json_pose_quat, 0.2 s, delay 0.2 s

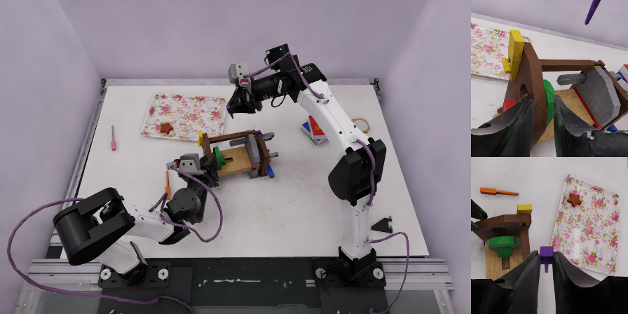R 397 32 276, -1 91 -41, 97 11 21, 11. L 293 98 168, 99 -11 10, -14 -94 31, 23. Camera -189 24 952, 53 -1 -85, 0 -100 0
{"right": {"position": [0.397, 0.032, 0.276], "rotation": [0.337, -0.516, -0.664, -0.423], "gripper": 0.011}, "left": {"position": [0.293, 0.098, 0.168], "rotation": [0.159, 0.667, 0.069, 0.724], "gripper": 0.023}}

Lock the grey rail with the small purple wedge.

{"right": {"position": [0.399, -0.001, 0.256], "rotation": [0.404, -0.543, -0.603, -0.423], "gripper": 0.000}, "left": {"position": [0.278, 0.057, 0.199], "rotation": [0.255, 0.653, 0.113, 0.704], "gripper": 0.022}}
